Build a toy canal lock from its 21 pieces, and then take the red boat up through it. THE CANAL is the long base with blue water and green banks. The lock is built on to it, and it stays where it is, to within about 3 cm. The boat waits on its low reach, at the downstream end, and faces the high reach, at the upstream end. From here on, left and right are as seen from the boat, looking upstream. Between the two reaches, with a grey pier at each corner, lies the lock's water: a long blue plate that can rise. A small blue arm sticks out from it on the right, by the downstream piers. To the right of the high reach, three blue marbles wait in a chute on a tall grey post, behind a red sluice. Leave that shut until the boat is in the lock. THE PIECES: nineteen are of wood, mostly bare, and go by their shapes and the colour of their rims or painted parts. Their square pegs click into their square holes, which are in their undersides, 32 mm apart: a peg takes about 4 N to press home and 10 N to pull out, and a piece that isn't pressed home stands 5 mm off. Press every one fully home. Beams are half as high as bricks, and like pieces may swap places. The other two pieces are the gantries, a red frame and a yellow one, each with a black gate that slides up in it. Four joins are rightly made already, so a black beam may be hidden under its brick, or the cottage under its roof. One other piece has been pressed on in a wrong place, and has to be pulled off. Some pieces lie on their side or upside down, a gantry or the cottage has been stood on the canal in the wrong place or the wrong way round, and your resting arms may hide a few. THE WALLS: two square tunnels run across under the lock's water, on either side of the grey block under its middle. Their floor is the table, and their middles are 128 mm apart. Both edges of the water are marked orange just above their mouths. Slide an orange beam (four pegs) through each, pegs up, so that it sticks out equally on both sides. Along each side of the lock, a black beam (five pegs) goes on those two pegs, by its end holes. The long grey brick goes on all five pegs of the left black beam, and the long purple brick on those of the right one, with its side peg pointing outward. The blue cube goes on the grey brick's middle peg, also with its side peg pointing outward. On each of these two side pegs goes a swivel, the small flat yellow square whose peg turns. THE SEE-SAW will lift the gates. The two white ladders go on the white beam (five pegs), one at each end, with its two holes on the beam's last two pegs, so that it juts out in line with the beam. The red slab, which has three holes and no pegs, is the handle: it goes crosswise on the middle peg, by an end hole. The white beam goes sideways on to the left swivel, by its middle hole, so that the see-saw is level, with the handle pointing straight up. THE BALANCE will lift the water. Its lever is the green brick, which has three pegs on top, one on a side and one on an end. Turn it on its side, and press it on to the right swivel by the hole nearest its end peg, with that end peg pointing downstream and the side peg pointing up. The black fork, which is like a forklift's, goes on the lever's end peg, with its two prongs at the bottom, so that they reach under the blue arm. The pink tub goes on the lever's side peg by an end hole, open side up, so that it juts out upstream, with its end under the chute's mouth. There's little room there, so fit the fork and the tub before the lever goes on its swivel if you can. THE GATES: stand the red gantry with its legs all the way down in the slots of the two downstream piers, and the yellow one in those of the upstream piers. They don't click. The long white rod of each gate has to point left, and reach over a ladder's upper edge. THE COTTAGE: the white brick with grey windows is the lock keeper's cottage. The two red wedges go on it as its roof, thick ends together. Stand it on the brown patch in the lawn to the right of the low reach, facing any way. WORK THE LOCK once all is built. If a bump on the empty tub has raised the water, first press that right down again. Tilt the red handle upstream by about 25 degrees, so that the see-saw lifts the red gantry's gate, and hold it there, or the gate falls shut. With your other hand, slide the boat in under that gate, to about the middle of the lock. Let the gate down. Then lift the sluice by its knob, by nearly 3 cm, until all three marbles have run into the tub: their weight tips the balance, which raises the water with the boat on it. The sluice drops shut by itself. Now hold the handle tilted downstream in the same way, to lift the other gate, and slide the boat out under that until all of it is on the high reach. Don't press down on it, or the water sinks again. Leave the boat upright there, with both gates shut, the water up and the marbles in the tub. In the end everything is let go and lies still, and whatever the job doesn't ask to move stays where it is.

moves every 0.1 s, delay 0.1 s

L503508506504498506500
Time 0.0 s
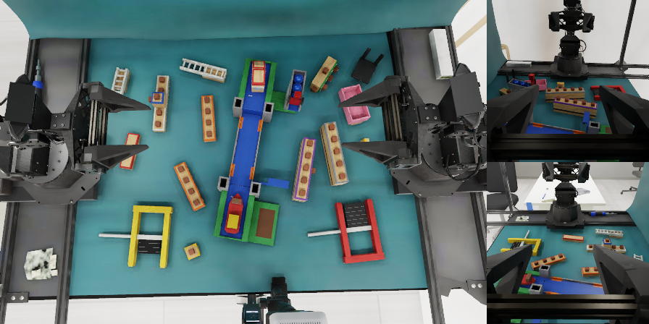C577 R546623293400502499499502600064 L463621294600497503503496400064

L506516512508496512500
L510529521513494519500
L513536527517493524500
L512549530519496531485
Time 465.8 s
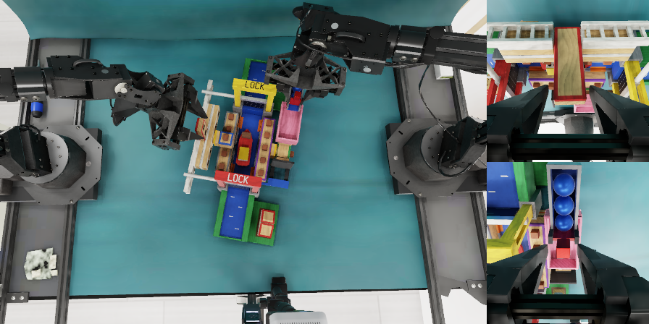C577 R533659323500600500598500481016 L480664307551585490518501598043

R500499500501500500484
R500499500500501500488
R500499500500500501488
R499499500500500501488
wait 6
R500495500
R500490500
R500486500
R499481501
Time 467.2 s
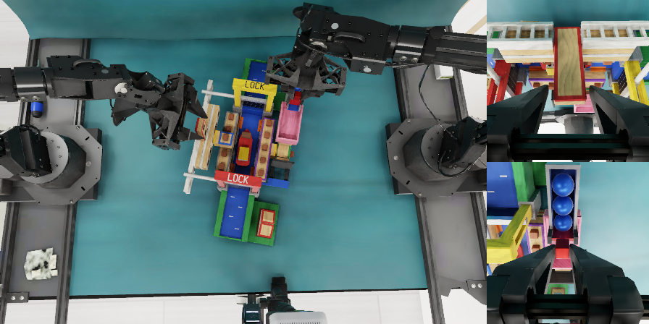C577 R533658323500600500598499481014 L480664307551585490518501598043

R500480501
R499480500
R500484501
R500488501
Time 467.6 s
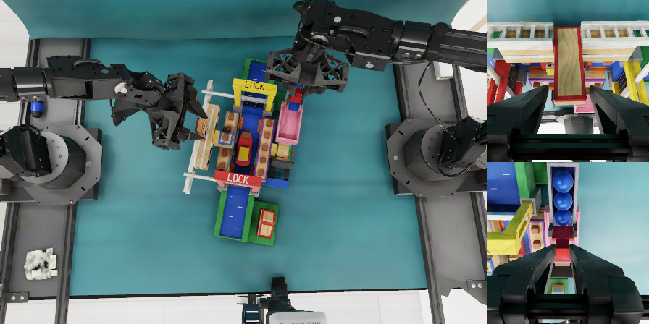C577 R533654323501600499598499481014 L480664307551585490518501598043

R499491501
R499491500
R499491500
R500493501
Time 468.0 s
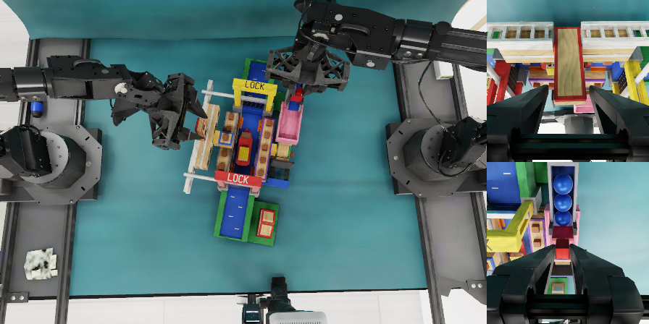C577 R533653323500600499598500481014 L480664307551585490518501598043

R500495500
R499497500
hold
hold
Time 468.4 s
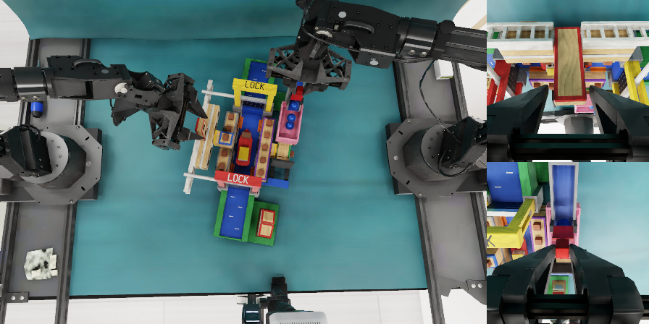C577 R533652323500600500598500481014 L480664307551585490518501598043

hold
hold
hold
hold
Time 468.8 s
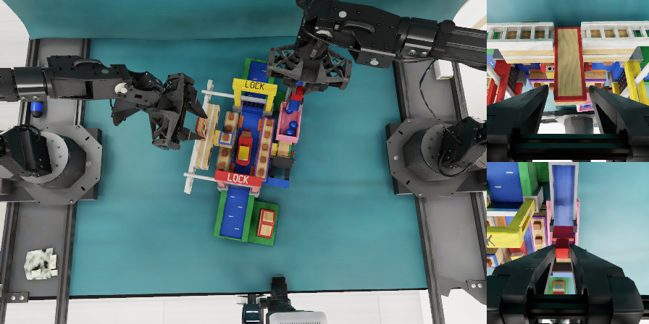C577 R533652323499600500598500481014 L480664307551585490518501598043

hold
hold
hold
hold
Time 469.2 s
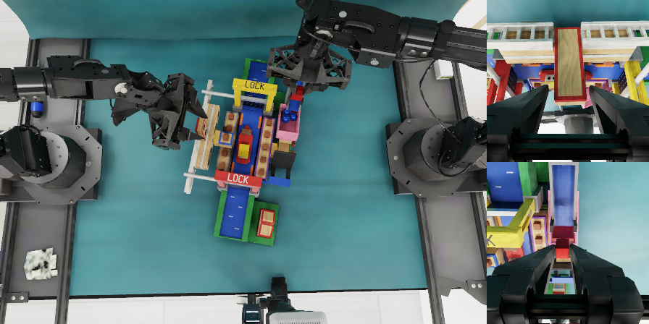C577 R533652323499600500598501481014 L480664307551585490518501598043

hold
hold
R500500500500500500514
R500500500500500500512
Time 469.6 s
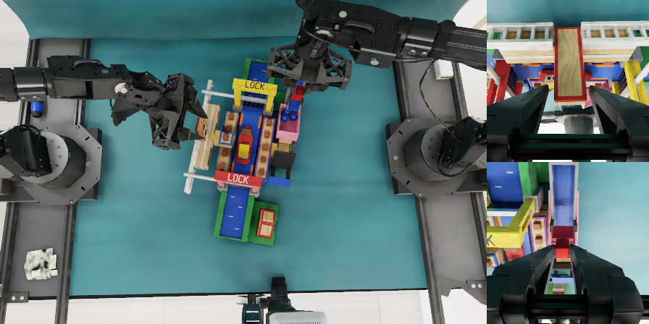C577 R533652323499600500598501481015 L480664307551585490518501598043

R500495500500500500509
R500489500
R500480500
R500475500
